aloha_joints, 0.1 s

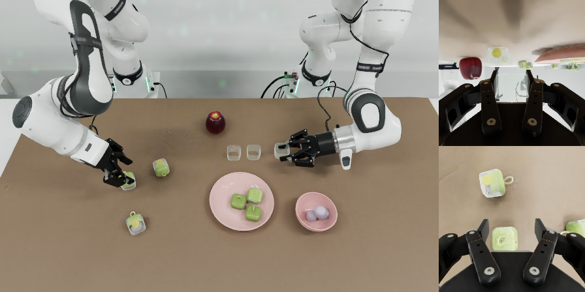R joints -17 13 17 -117 29 120 -118, 558 -303 91, -9 47 -88, 98 21 1, 68. L joints 7 13 -12 -134 -74 111 -35, 472 178 64, -4 -92 -40, 100 -5 2, 44. Camera 1042 -65 880, -59 3 -81, 3 100 2
[0.115, 0.224, -0.211, -2.337, -1.293, 1.937, -0.611, 0.50, -0.294, 0.219, 0.297, -2.035, 0.499, 2.102, -2.056, 0.77]

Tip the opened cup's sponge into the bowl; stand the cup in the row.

[0.108, 0.164, -0.225, -2.427, -1.369, 1.966, -0.603, 0.23, -0.302, 0.207, 0.283, -2.035, 0.472, 2.073, -2.064, 0.77]
